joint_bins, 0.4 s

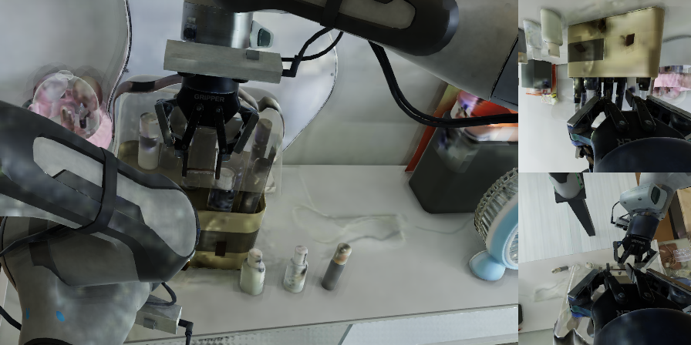R joints 137 -53 -95 -91 -35 80 54, 518 -124 266, -38 4 -92, 14 99 -2, 41. L joints 2 18 -41 -133 156 134 -157, 543 -87 183, 88 -38 -30, 38 92 -4, 40. Camera -3 -3 751, 70 -28 -66, -20 -96 19

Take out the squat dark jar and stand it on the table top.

128 128 128 128 128 128 128 1 133 130 123 128 128 127 130 115
